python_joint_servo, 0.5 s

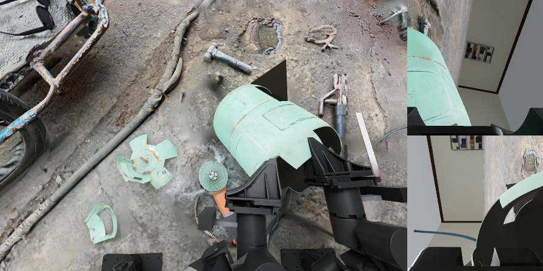R joints 30 61 45 17 27 91, 355 -146 340, 100 6 2, 2 2 -100, 7. L joints -66 93 65 30 -64 -100, 310 -61 329, 100 -4 2, -1 21 98, 48. Camera 285 95 678, 25 -5 -97, -1 -100 4
right.servo_j([0.523, 1.063, 0.785, 0.303, 0.468, 1.583])
right.gripper.move(0.007)
left.servo_j([-1.153, 1.618, 1.137, 0.518, -1.117, -1.751])
left.gripper.move(0.048)

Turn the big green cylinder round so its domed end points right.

right.servo_j([0.533, 0.994, 0.720, 0.299, 0.478, 1.583])
right.gripper.move(0.000)
left.servo_j([-1.287, 1.542, 1.130, 0.410, -1.264, -1.704])
